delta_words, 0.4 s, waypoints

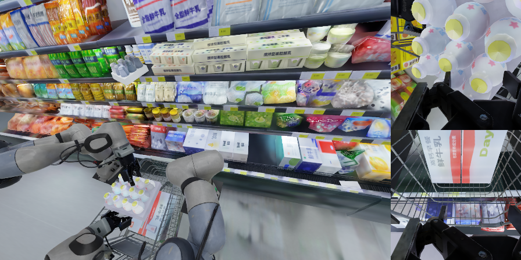R -534 838 159, 20 79 58, -96 3 29, 88. L -459 732 293, 16 80 -59, -5 60 80, 79. Camera 442, -14 76 63, 98 18 0

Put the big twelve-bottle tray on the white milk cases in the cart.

R right 21 down 46 away 53 tipaway 3 cw 3 close 1 L left 5 down 52 near 37 tipnear 6 cw 3 tipleft 7 close 1
